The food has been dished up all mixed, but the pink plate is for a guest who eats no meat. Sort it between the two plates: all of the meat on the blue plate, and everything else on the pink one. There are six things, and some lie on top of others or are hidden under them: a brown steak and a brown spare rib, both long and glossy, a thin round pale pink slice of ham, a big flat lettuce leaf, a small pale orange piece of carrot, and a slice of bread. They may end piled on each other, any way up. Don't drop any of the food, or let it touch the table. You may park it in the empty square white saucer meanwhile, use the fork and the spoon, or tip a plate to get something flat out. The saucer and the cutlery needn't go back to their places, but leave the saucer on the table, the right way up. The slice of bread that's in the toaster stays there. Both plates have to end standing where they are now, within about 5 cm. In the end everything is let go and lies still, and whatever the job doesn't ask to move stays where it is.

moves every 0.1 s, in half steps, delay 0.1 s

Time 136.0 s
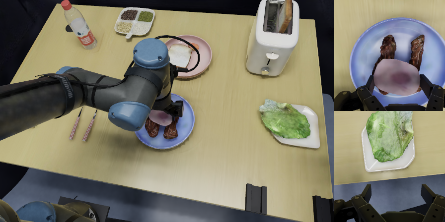C562 R607664323481598506530500595087 L475675332495600501598505480081

L498526482
L502518496
L500516496
L500510498
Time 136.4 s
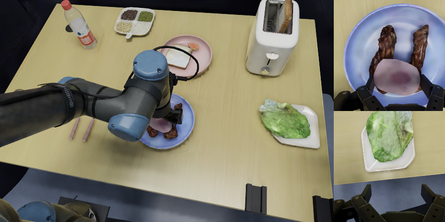C562 R607664323481598506530500595087 L475679329495600501598505480081

L500506498
hold
hold
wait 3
L500500498500500500514
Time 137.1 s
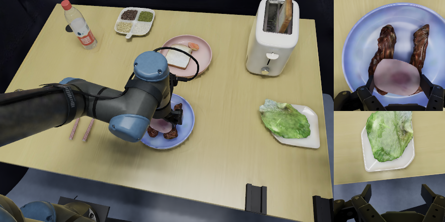C562 R607664323481598506530500595087 L475680329495600501598505480081

hold
L500482500
L500466500
L520448504499500492500
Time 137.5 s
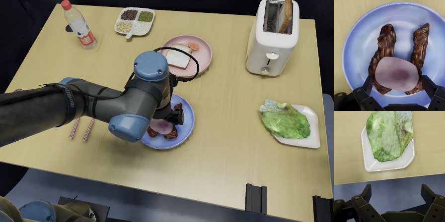C562 R607664323481598506530500595087 L475678329495600501598505480088

L538446506496502485500
L589460514492502467488
L627478520489504452488
L654490526486504442480
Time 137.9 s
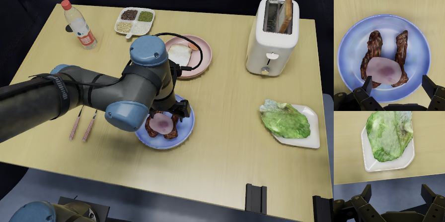C562 R607664323481598506530500595087 L485670330508600497598492480082

L654490526484506442491
L652490525484506444483
L654490526486504442491
L652490525486504442483
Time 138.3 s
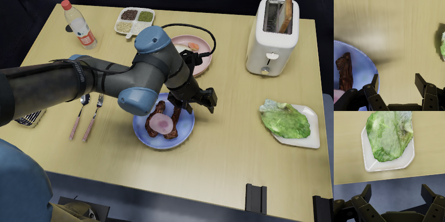C562 R607664323481598506530500595087 L513669334542590487587456479064

L654488524486504442491
L645494520486506444483
L637500518486504446491
L602526509487504454492
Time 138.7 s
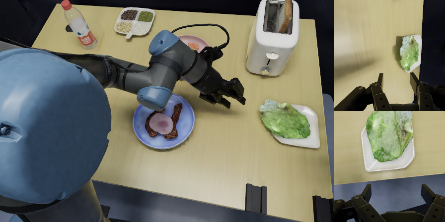C562 R607664323481598506530500595087 L540667338571568479565426482047

L574546502490504463500
L537550496495502475500
L523538495496502483500
L508520497497500492500
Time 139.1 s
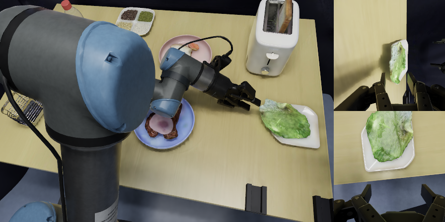C562 R607664323481598506530500595087 L552674339583549474547413486042

L504510498
hold
hold
hold
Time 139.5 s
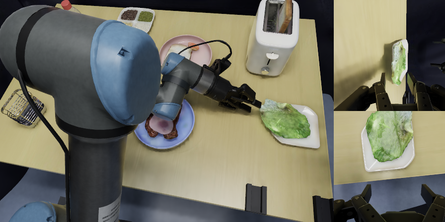C562 R607664323481598506530500595087 L553676338584547474545412487042

L512508497502500500488
L527516493500500500488
L542526487500500502488
L544526485
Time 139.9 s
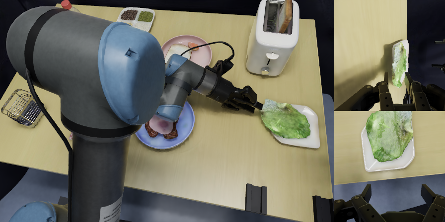C562 R607664323481598506530500595087 L556677338584547474545412486031

L540524486
L531518491
L521512494
L513508495
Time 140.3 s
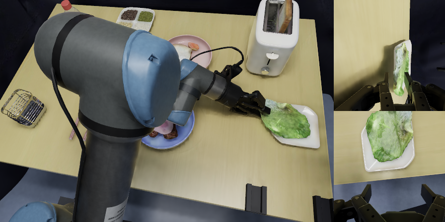C562 R607664323481598506530500595087 L562681336584547474545412487030

L506492497499500494495
L504478498497500488495
L504462498496500483484
L504460500496500483489
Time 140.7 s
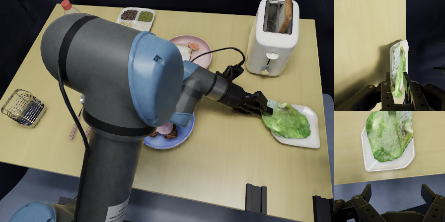C562 R607664323481598506530500595087 L564679335586543473541410487025

L504464498495500487489
L504472500497500490500
L504486500498500496486
L504494502500500498486
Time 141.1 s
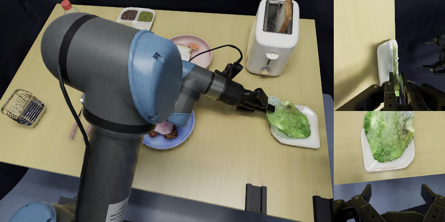C562 R607664323481598506530500595087 L565673335589536472534407490014

L502500500500500500486
hold
L498484500
L494470501
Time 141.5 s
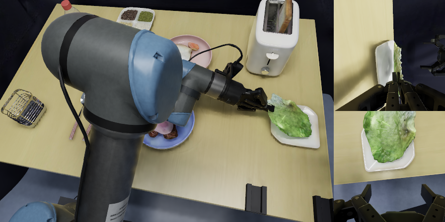C562 R607664323481598506530500595087 L565673335589535472534406490003

L475452507
L458444515
L454450517
L462462514
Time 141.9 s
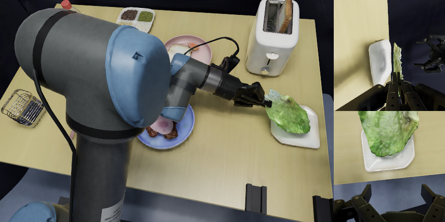C562 R607664323481598506530500595087 L560665336589535472534406490003

L479482508
L492490503
hold
hold
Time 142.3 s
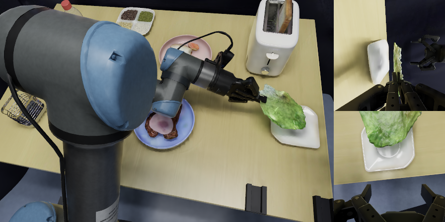C562 R607664323481598506530500595087 L557662337589535472534406490003

L485498508
L470498515
L429496536500498500497
L404492549500496500497
L378490565
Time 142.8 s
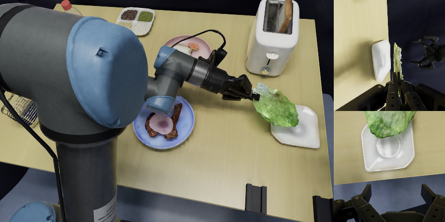C562 R607664323481598506530500595087 L549662341589535472534406490003

L374490566500496498497
L369492570500496498497
L369492572502494498497
L375494572502494500497
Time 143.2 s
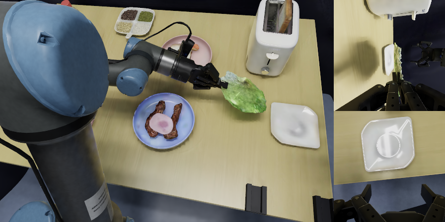C562 R607664323481598506530500595087 L526660353590534475533406492003

L379496575502492500497
L388500580500490500497
L394504585500488498497
L403510590500484498497
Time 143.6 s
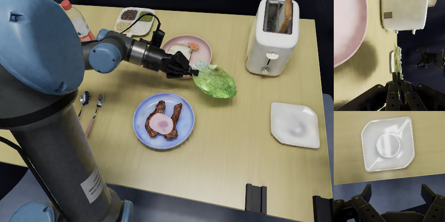C562 R607664323481598506530500595087 L505660366592534480534406493003

L409514594500482498497
L419516597500480498497
L424518602498478498497
L430522599498478498497
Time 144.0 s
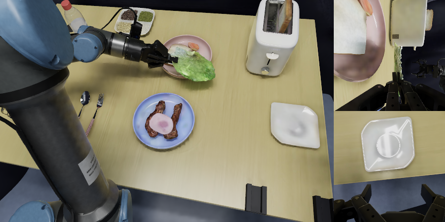C562 R607664323481598506530500595087 L489662383594533490533406496003

L435524595500480498497
L466534571500486498497
L492542549500492498497
L511544525
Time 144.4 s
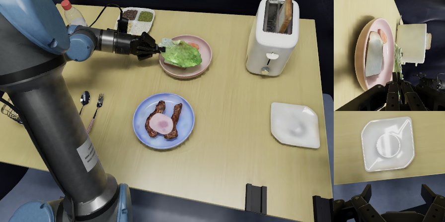C562 R607664323481598506530500595087 L480667399595532501532405500003

L514538518
L509526507
L506518503
L500508500
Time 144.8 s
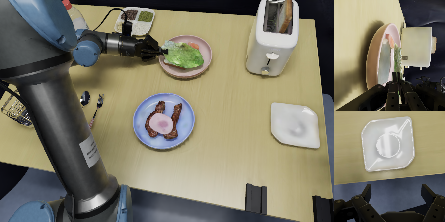C562 R607664323481598506530500595087 L482673401595532501532405501003

L500504500
hold
hold
L498500500500500500519
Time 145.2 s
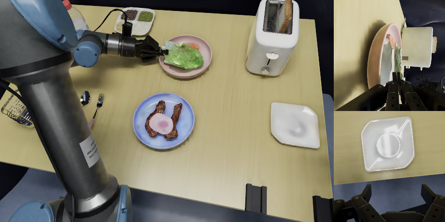C562 R607664323481598506530500595087 L482674401595532501532405501003

L496500500500500500519
L484496500500500500519
L472492501500500500508
L460484501500500500506
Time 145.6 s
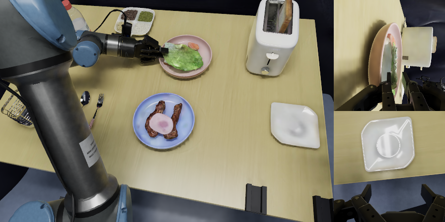C562 R607664323481598506530500595087 L480674401595531501531405501022

L456482501500500500506
L452468499502500502506
L452456495
L453438491502500500512
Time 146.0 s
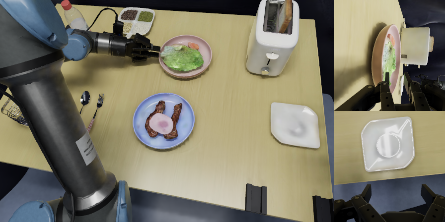C562 R607664323481598506530500595087 L473670401595532501532405501028

L455434489500500500512
L465444492500500500512
L477460493
L488482497
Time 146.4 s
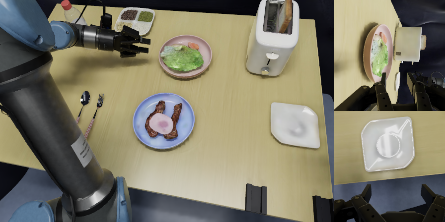C562 R607664323481598506530500595087 L466660399595532501532405501040

L494490499
hold
hold
hold
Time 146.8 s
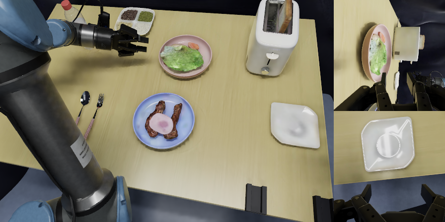C562 R607664323481598506530500595087 L465659399595532501532405501040

hold
hold
hold
hold
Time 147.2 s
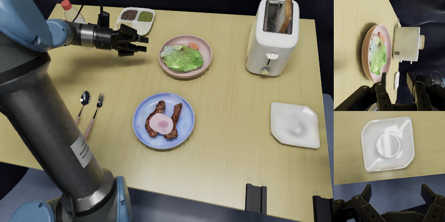C562 R607664323481598506530500595087 L465659399595532501532405501040

hold
hold
hold
hold
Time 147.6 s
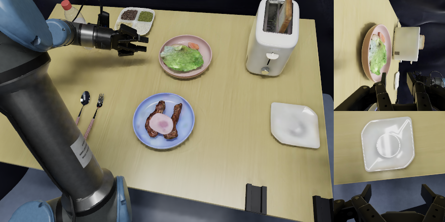C562 R607664323481598506530500595087 L465658399595532501532405501040

hold
hold
hold
hold
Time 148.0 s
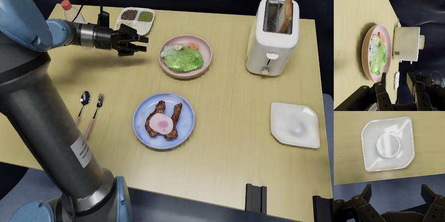C562 R607664323481598506530500595087 L465658399595532501532405501040

done
